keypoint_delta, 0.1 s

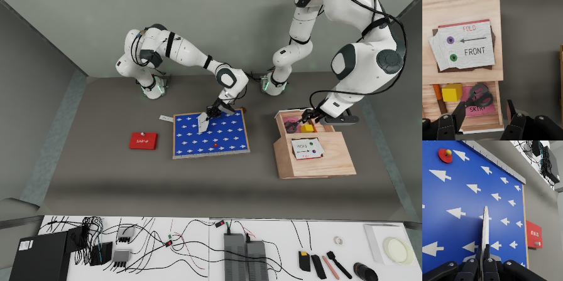R -59 852 456, -63 65 -43, -69 -72 -7, 6. L 468 657 328, 0 100 0, -100 0 1, 59. Camera 1054, -4 94 33, 100 4 0

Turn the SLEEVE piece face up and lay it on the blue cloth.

R500501499495495502503503503 L500500500505500500496500500
